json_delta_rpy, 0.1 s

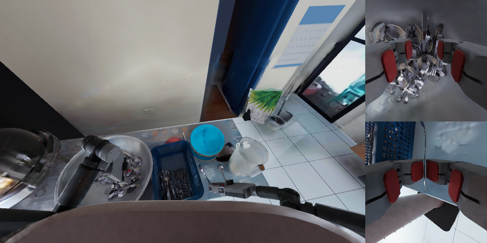R 265 -172 44, 23 64 -73, 27 -76 -59, 6. L 307 341 115, 0 0 -100, -99 -15 0, 59. Base. Head 0 50. Camera 78 0 933, 63 0 -77, 0 -100 0

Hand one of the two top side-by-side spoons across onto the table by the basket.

{"right": {"position": {"x": -0.3, "y": 0.0, "z": -1.2}, "grip": 0.05}, "left": {"grip": 0.57}}
